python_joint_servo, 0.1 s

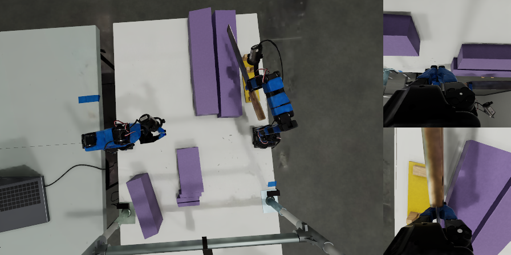R joints 73 4 -9 88 92, 215 -233 109, 13 5 -99, -32 95 0, 2. L joints -8 -45 29 65 93, 37 120 164, 8 -67 -74, 99 13 -1, 0. Camera 5 4 717, 7 0 -100, -1 -100 0
right.servo_j([1.280, 0.066, -0.161, 1.529, 1.606])
right.gripper.move(0.002)
left.servo_j([-0.147, -0.779, 0.500, 1.127, 1.623])
left.gripper.move(0.000)

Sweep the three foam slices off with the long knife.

right.servo_j([0.998, 0.024, -0.091, 1.497, 1.550])
right.gripper.move(0.000)
